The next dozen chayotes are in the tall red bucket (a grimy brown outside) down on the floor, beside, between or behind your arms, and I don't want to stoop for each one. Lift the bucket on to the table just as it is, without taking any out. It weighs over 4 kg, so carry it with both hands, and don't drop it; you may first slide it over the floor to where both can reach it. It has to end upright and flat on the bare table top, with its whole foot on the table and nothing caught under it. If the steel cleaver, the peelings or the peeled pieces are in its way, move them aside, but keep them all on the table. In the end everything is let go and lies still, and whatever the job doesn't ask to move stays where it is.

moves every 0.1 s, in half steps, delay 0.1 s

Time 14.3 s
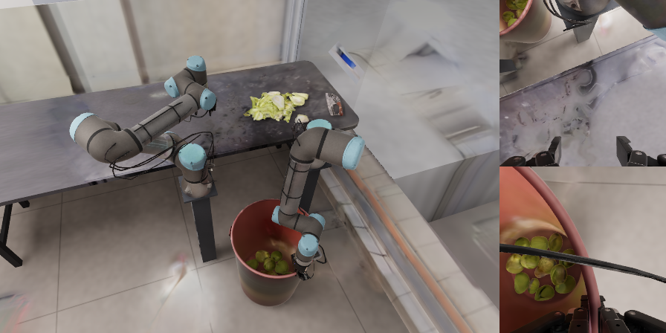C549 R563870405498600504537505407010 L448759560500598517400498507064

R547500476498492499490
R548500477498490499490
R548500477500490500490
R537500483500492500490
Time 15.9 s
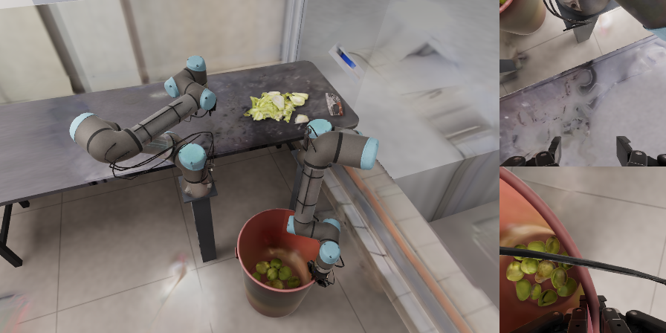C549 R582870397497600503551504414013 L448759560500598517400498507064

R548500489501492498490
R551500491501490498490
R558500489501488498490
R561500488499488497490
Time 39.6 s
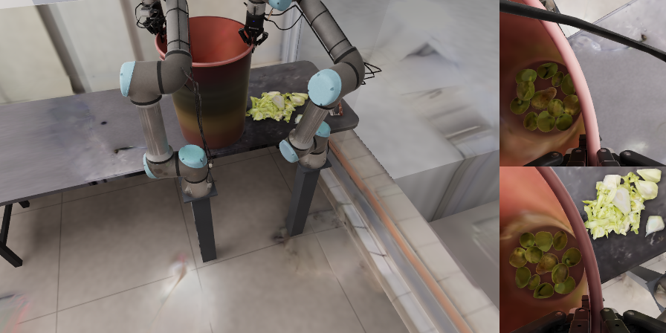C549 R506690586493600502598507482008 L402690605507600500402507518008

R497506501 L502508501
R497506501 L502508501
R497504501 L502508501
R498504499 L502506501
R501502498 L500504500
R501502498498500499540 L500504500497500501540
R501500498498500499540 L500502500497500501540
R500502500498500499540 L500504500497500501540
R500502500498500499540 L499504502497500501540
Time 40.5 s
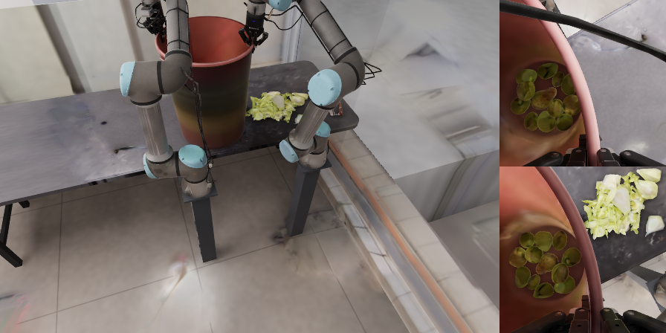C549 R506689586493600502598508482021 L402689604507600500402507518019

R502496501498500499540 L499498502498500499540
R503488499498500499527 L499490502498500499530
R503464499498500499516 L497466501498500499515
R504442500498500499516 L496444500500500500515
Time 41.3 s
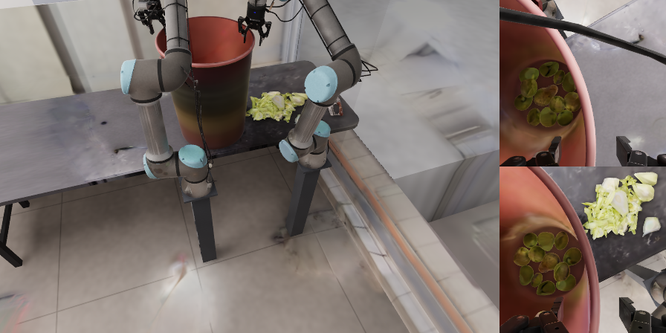C549 R507677586492600502598508482064 L401677604508600504402507518063

R507412499 L490414483519498497500
R505432498 L493432486512498496500
R503456499 L495458491507500499500
R503476499 L496476494
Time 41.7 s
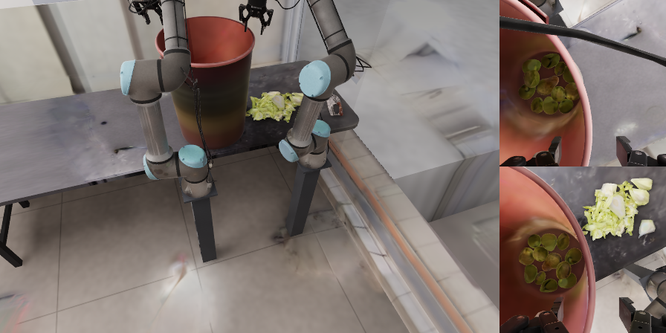C549 R508666586492600502598508482064 L400667602509599512402507517063

R500488500 L499490497
R500496500
hold
hold
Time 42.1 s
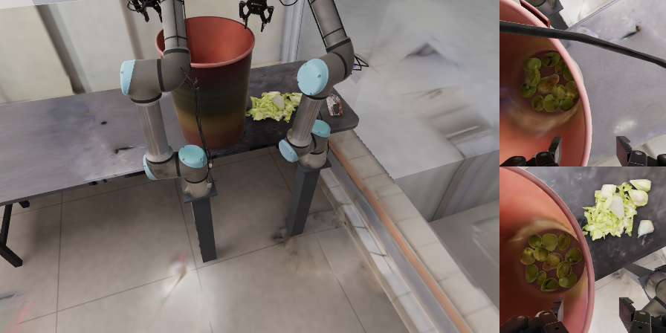C549 R508665586492600502598508482064 L400665602509599513402507518063

hold
hold
hold
hold
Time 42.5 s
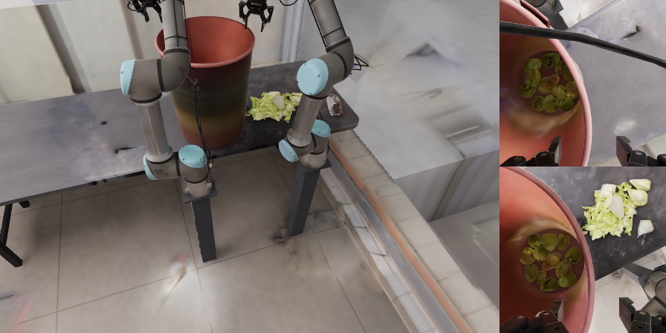C549 R508665586493600501598507482064 L400665602509599513402507518063

hold
hold
hold
hold
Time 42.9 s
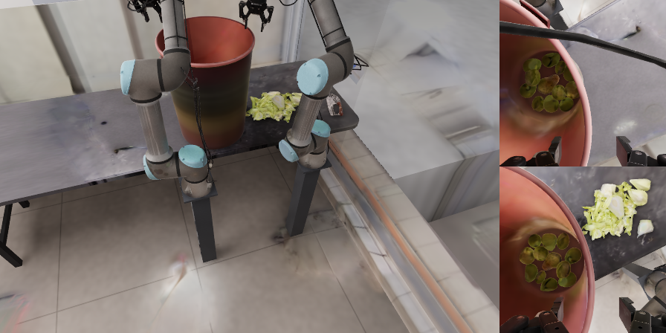C549 R508665586493600501598507482064 L400666602509599513402507518063

hold
hold
hold
hold
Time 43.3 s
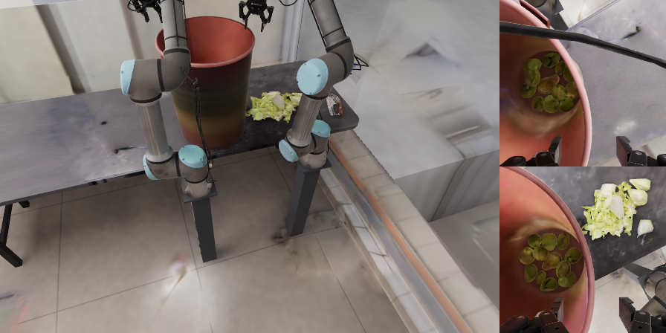C549 R508665586493600501598507482064 L400666602509599512402507518063

done
